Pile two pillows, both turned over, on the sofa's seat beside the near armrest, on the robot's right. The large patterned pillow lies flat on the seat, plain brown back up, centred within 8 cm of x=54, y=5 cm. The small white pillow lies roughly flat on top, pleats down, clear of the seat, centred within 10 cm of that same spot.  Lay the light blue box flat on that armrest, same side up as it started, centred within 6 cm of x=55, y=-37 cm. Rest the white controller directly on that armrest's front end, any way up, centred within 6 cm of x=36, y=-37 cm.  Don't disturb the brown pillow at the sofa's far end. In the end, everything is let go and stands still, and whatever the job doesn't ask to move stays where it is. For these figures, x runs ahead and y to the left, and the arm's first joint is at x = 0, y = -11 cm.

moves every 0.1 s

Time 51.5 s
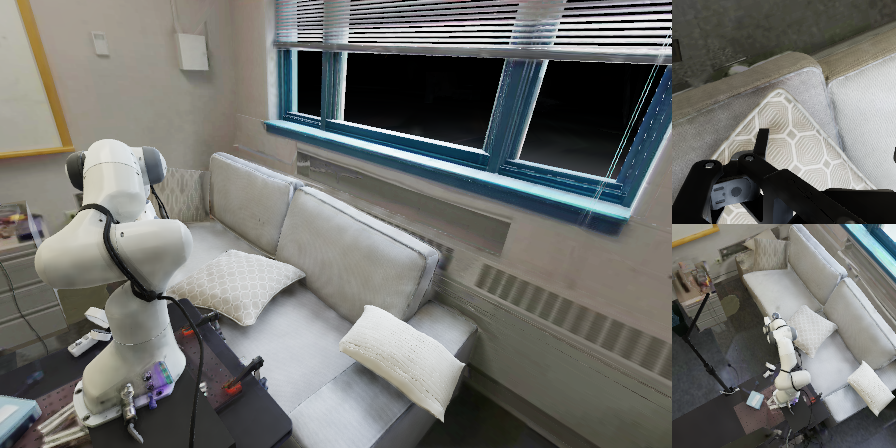C527 R315714538491598518460479589086e359573451

R499533501
R497544504
R494550509
R493544512503500502500
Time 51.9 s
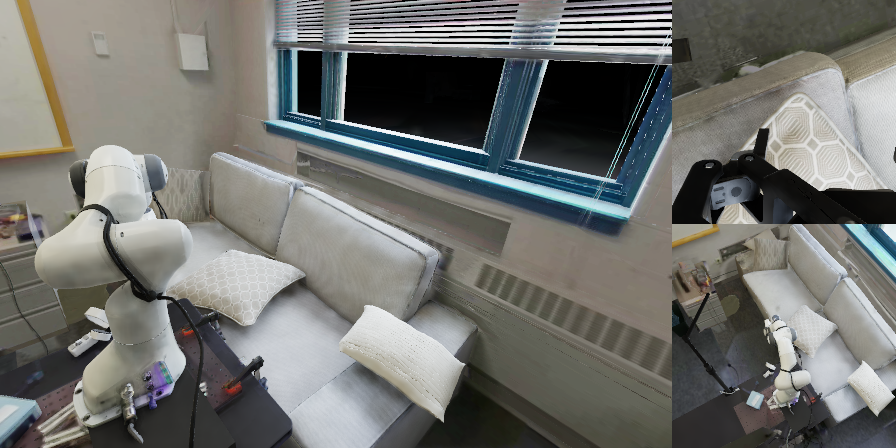C527 R316724535492598516460482590086e359579452

R492548513503500502500
R491551514504500503500
R491543514504500503500
R491547514504500503500
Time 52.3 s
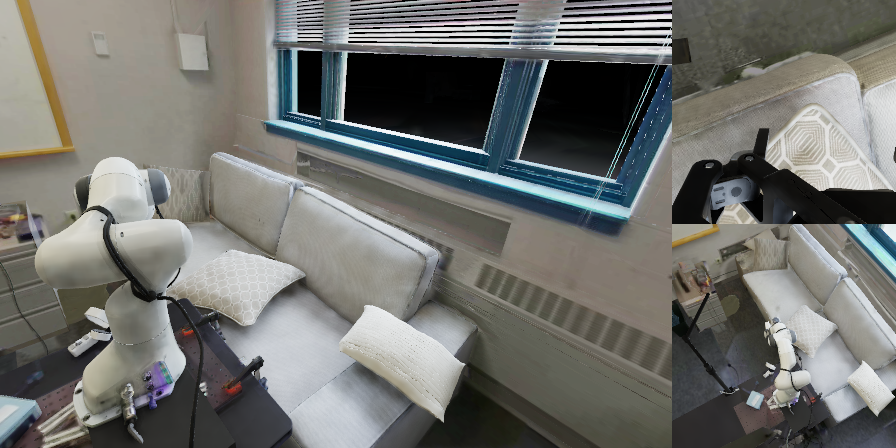C527 R316735535492599515460483590086e359590453

R491550514504500503500
R491544514504500503500
R494547513504500503500
R496550512503500502500
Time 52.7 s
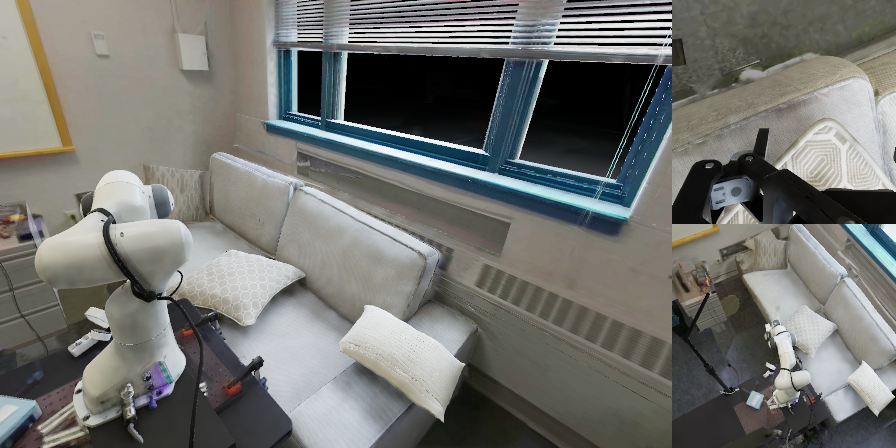C527 R317746535492598516460482590086e359601453

R507543511502499501500
R518535509501499500500
R525524501500497499500
R528514494499495498500
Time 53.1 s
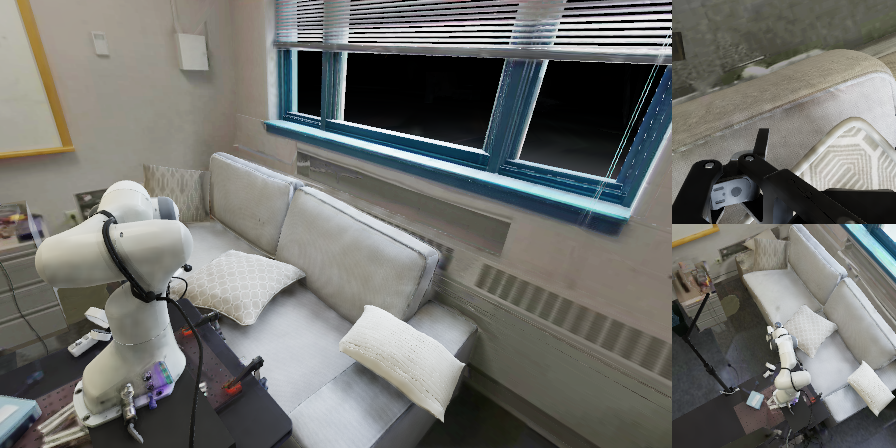C527 R320753536492599515459483589086e362609453

R529510481497493497500
R533509468496491495500
R537508458495489495500
R538506454495488494500
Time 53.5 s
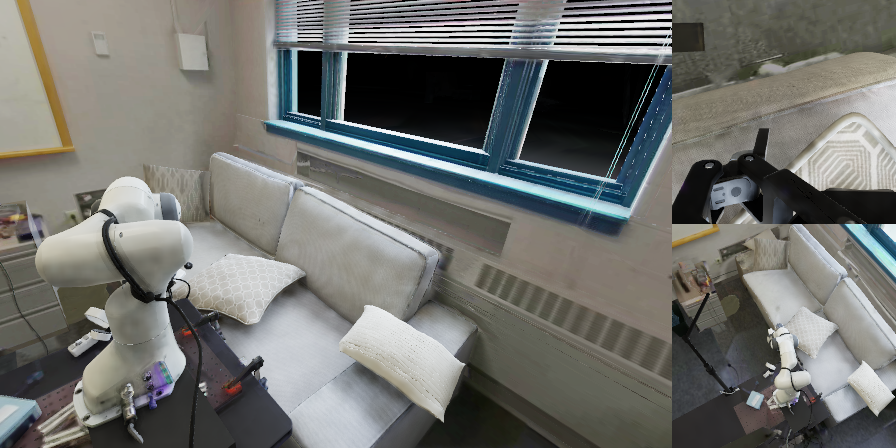C527 R326755528494599510450488586086e363605455

R539503452495488495500
R538501452495487495500
R539499454495486495500
R539498455495485496500
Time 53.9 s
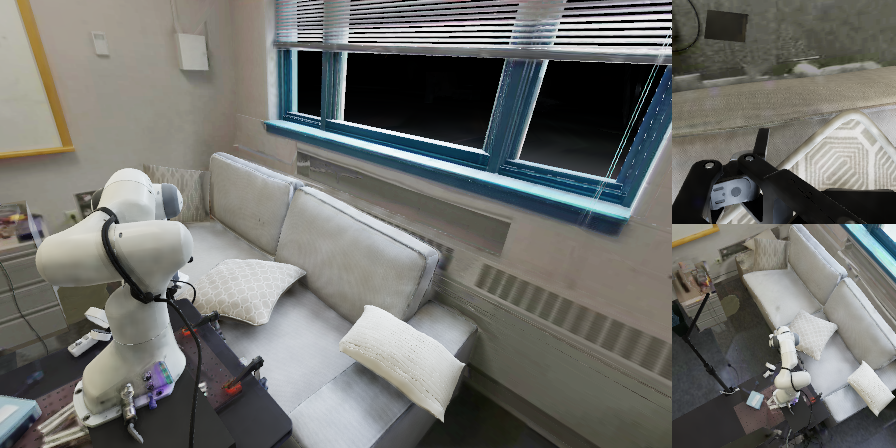C527 R334756515498600503439496579086e365598456

R540497458494484496500
R540497459494484497500
R525488464496488498500
R510480468498491499500
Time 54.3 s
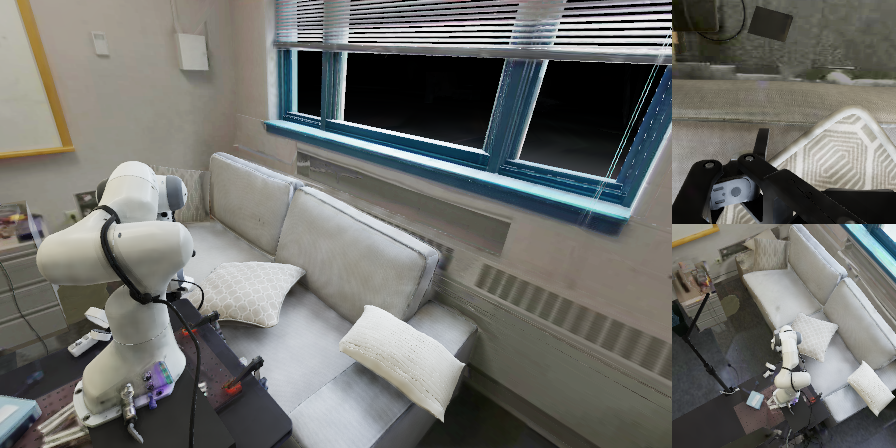C527 R343756504501600496429503571086e368592458

R500461477500495500500
R495445483501496500500
R495429490502497500500
R497418494502498499500
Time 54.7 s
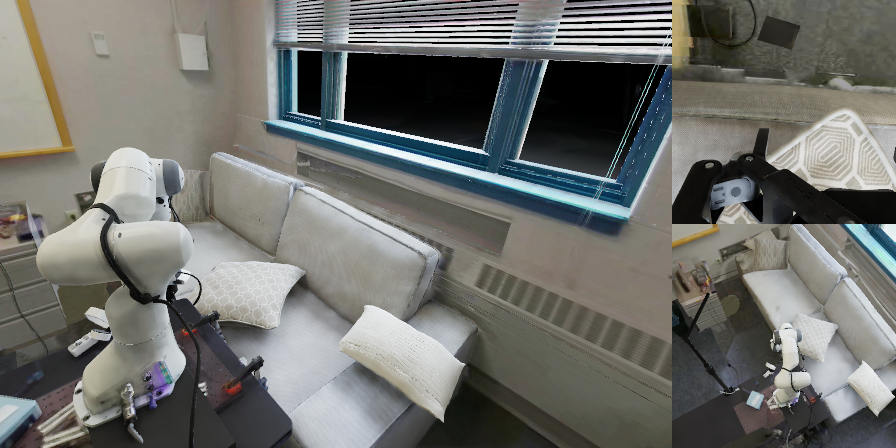C527 R342742500500600496427503569086e368578456

R500414495
R502413493
R503413492
R503414491
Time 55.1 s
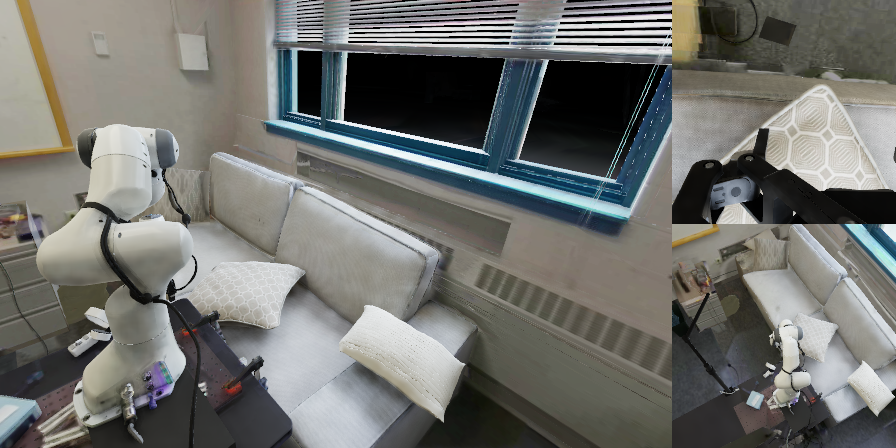C527 R342718501501600497427503568086e370558451

R503439492
R503463493
R503485495
R502498497
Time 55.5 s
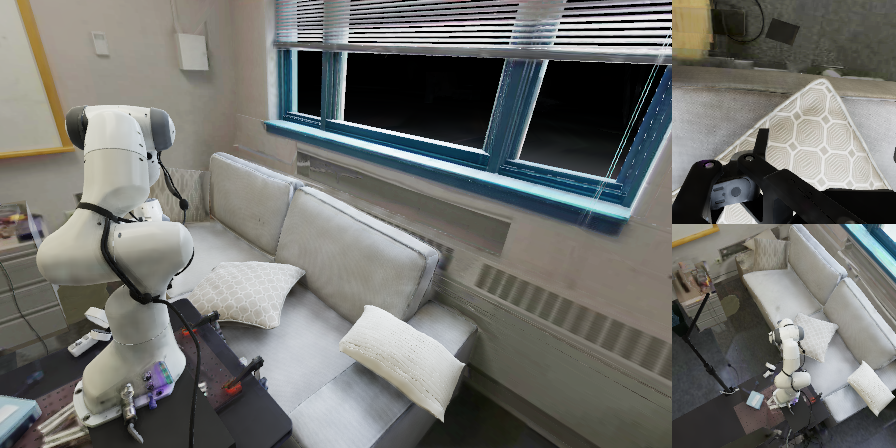C527 R343705499502600496426504568086e373546444

R501503500
R499502504
R498501505
R497501505
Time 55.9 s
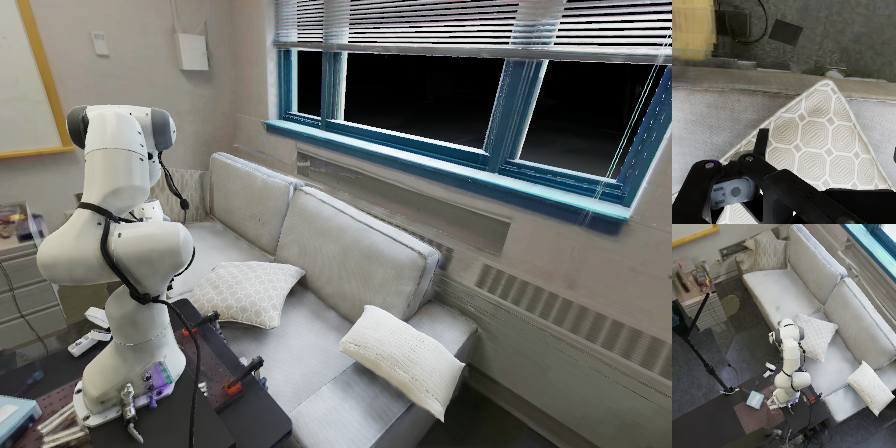C527 R343705498502600496426504567086e373546445

R497501505
R497501505
R497502505
R498502504
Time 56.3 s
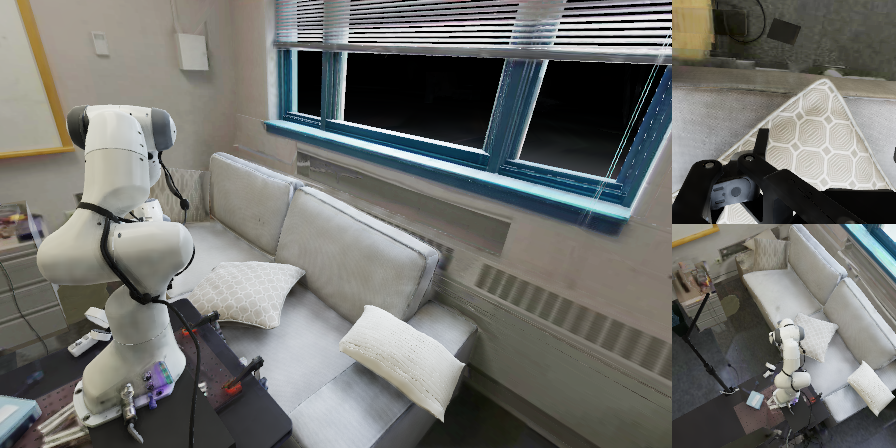C527 R343705499502600497427504568086e373546445

R499503503
R499503501
R500502501
hold
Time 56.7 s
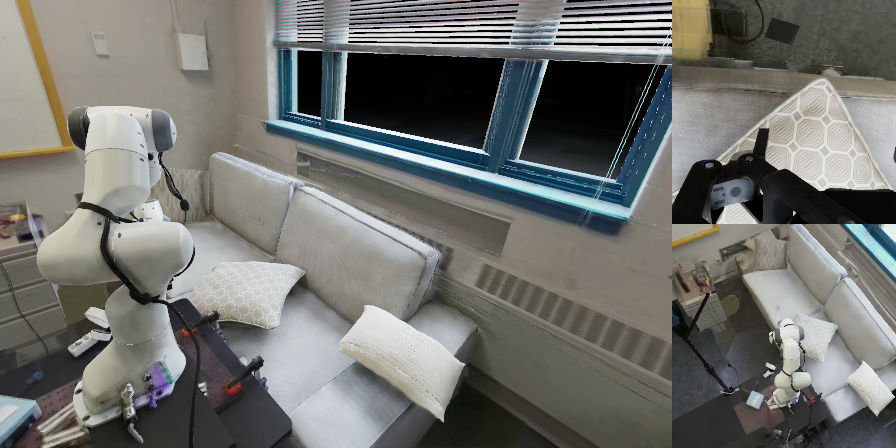C527 R342706499502600497427503568086e373546445

hold
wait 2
R498514500500502500500
R496529501500504500500
R494543502501506500500
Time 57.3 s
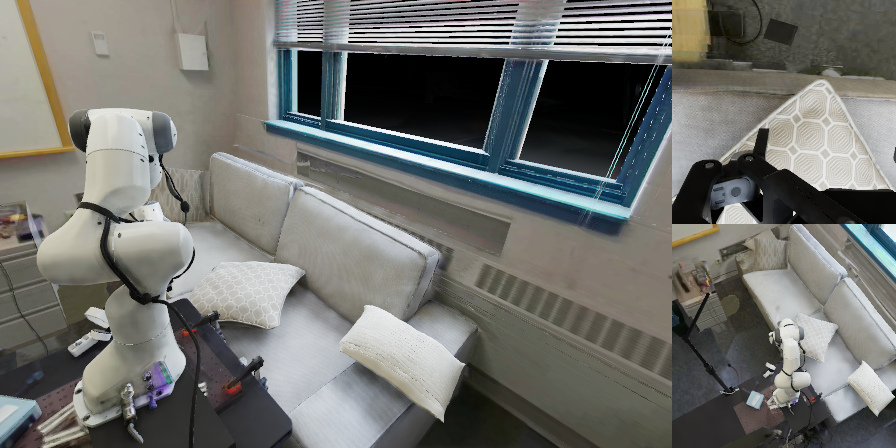C527 R342709499501600497428503570086e373549446

R495539502501504500500
R494542504501505500500
R494543506501505499500
R494546507501506498500
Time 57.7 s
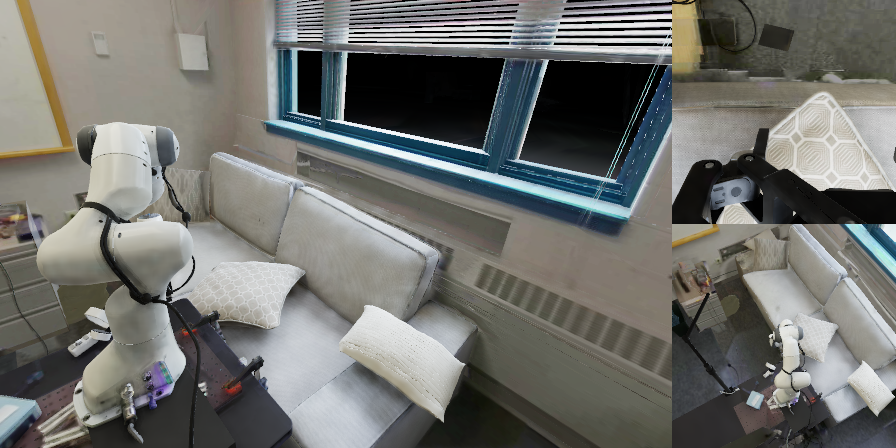C527 R340721499500600497432502573086e370559451

R495536507501505498500
R495539506502505498500
R495541507502505499500
R496542507502505499500
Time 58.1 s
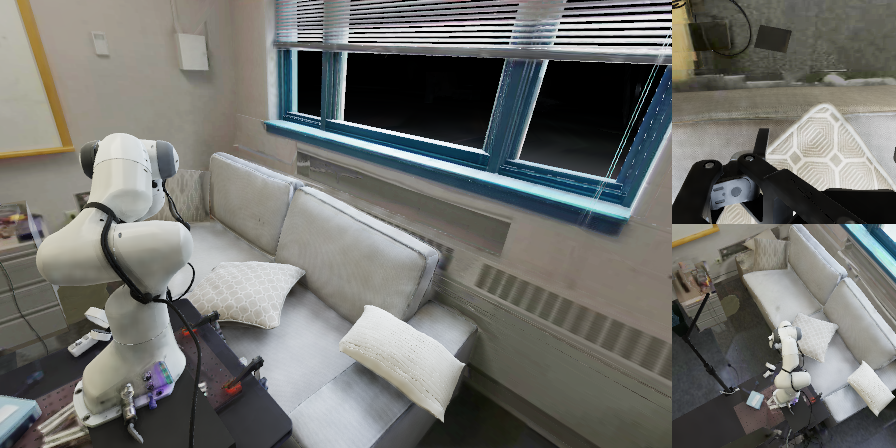C527 R339732499500600497435502576086e367569454

R497547506501504499500
R498550506501503498500
R499543506502502498500
R500544507502502498500
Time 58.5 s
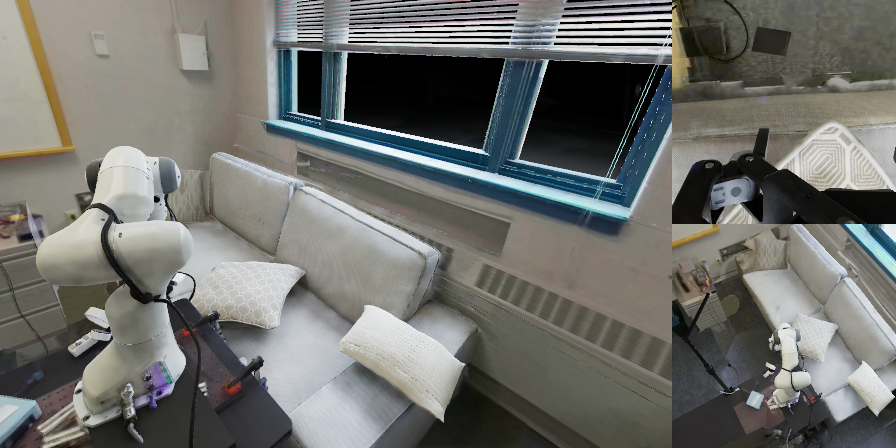C527 R339745499500600496437503578086e366581456

R502545507
R513537509500500498500
R523529511498499497500
R532517506495497497500
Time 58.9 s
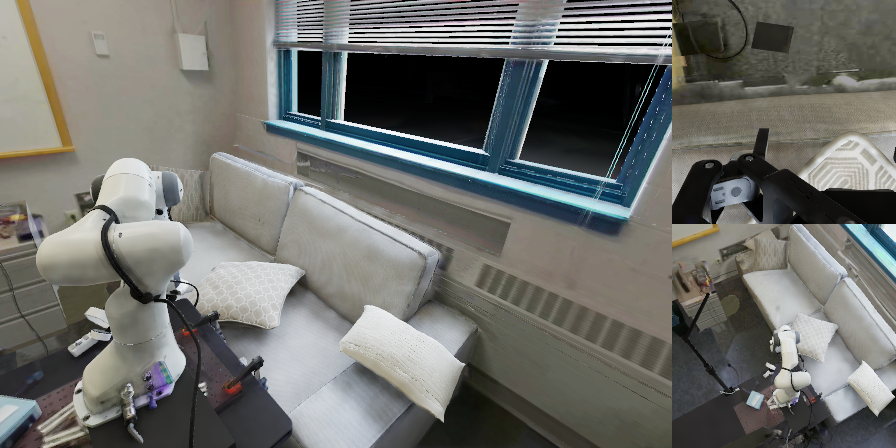C527 R342755500501600496438504578086e366590457

R538508499491494496500
R540502486488492496500
R544499477486491495500
R548498471485491495500
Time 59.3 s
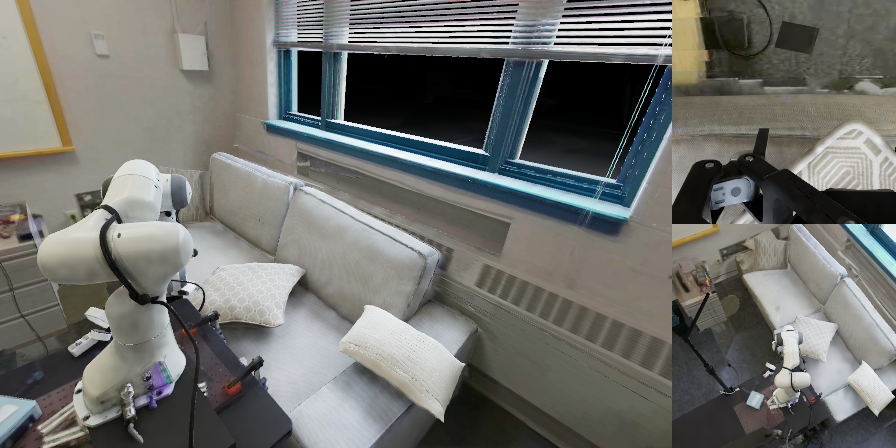C527 R349758496503599487433512573086e371592459

R549496467484490495500
R545491467485491496500
R538486468486492497500
R520470476490494498500
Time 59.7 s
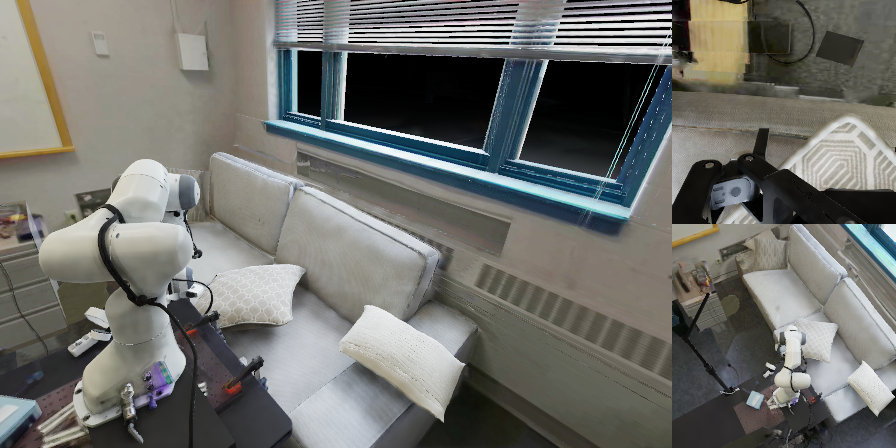C527 R358759488507597475429522567086e376590461

R504456483493495498500
R496436490495496498500
R492420493496496498500
R493410494496497498500
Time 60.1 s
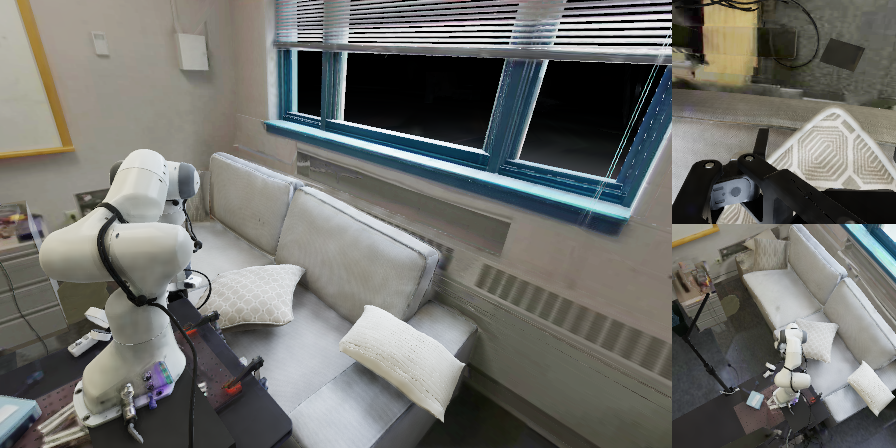C527 R356746489508596474428524565086e377580460

R499428490496498498500
R500427488496498498500
R500426486496499498500
R498420487496500499500
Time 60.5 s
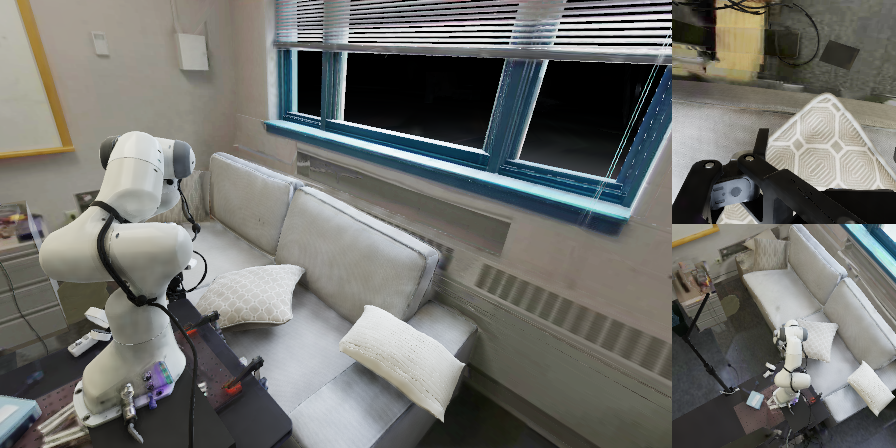C527 R354728491509596473426524563086e378565456

R499436487496500499500
R501454485496501499500
R503474483496501499500
R503487482496501500500
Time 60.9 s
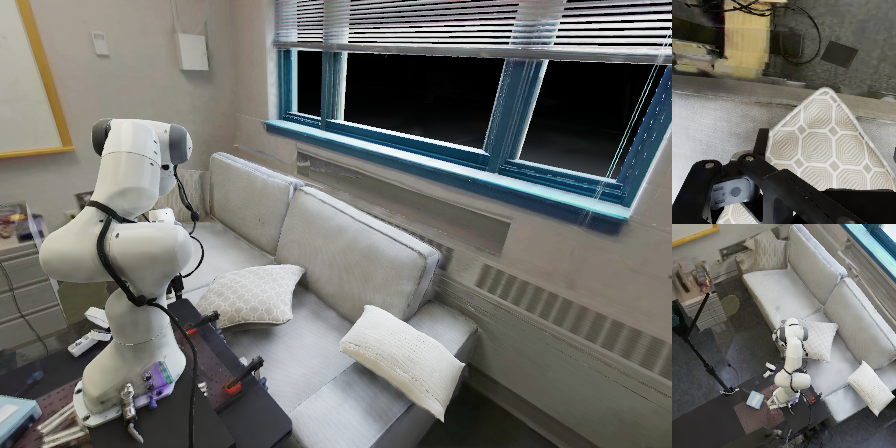C527 R353716491510596474426525562086e379555452

R503492483496502500500
R502492485497502500500
R501491489
R500491494
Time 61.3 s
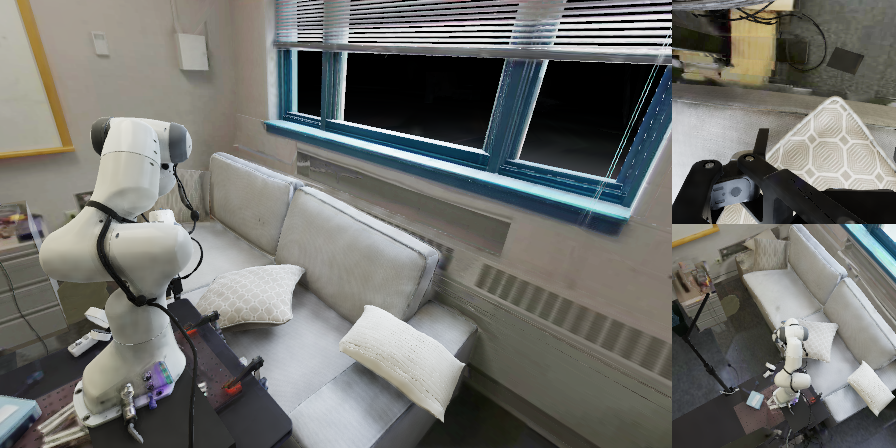C527 R354715488510595471427527563086e379553452

R500493498
R500496500
hold
R500502500
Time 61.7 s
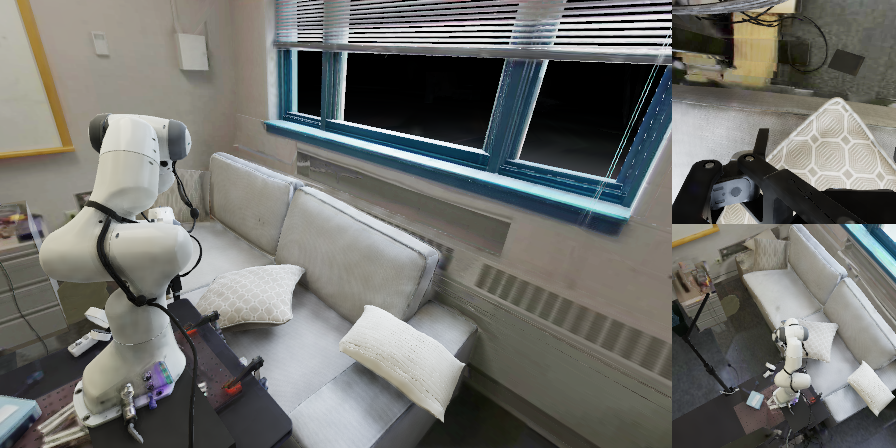C527 R354713487510595471428527563086e379552451

R500503500
R500503501
R500503502
R500503502
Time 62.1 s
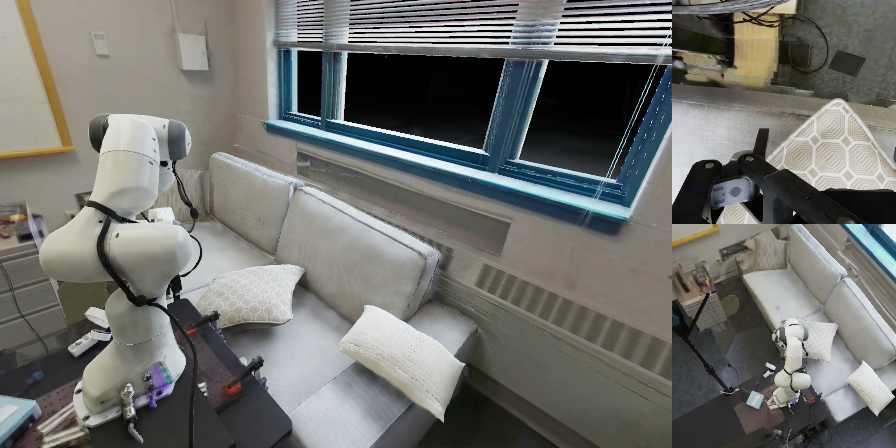C527 R354713487510595470427527563086e379552451

R500503502
R500503502
R500503502
R500503502
R500503502
R500503502
R500502502
R499502503
R499501503
R499501502
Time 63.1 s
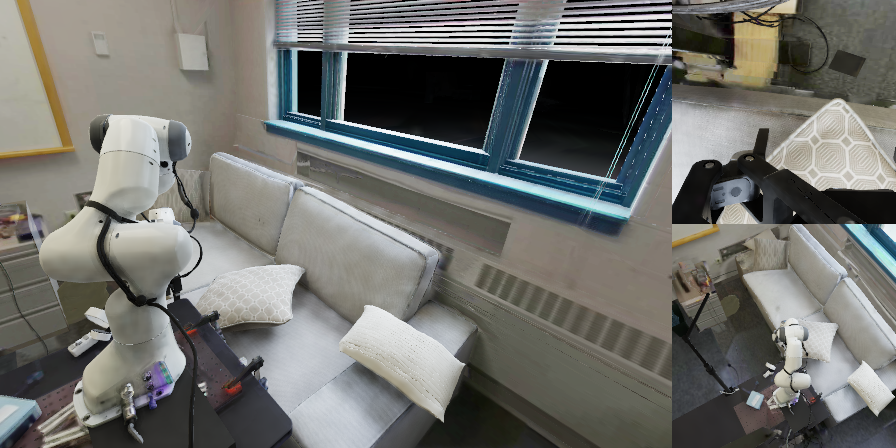C527 R354714487510595470427527563086e379552451

hold
hold
hold
R498502498499497499500e497502500
R495507493498490496500e489507501
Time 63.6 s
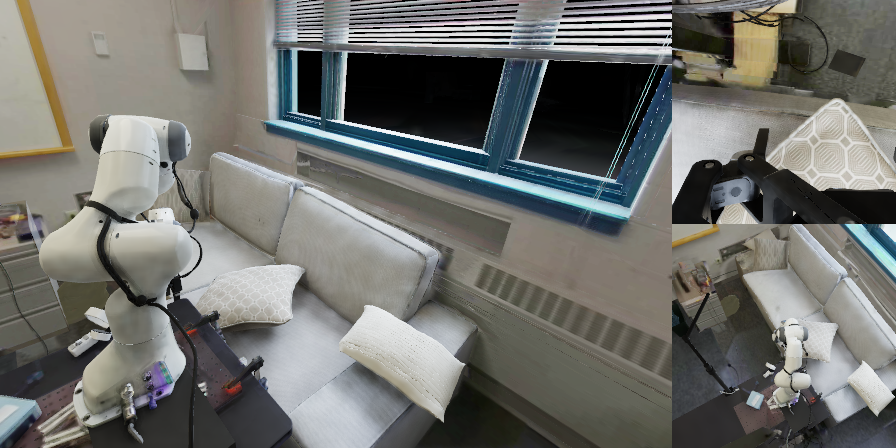C527 R354714487510595470426527562086e378553451

R493514486496481492500e478514501
R493521479494470486500e466523501
R494527478493461479500e455532499
R498529484495454474500e446539495
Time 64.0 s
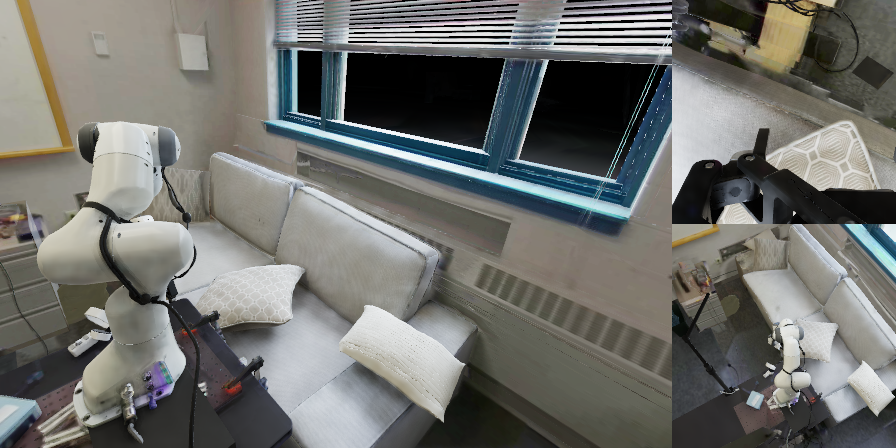C527 R351720480530591471415539535086e369558450

R501529496498451470500e441544491
R502525510503450468500e439547485
R499519524507451467500e442548480
R493512534511455469500e447546477
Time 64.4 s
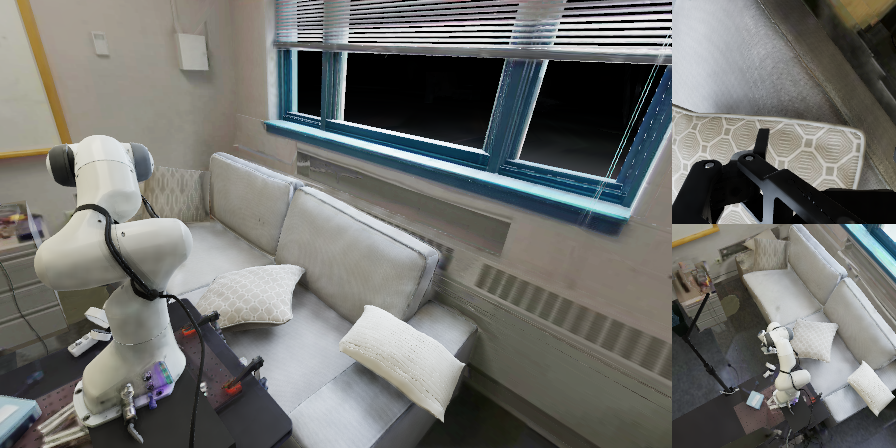C527 R350727479565576497424564491086e352570446

R488506539513460473500e455542477
R485502538513468479500e466535480
R488499532511477485500e478525486
R494498523508487492500e490516494
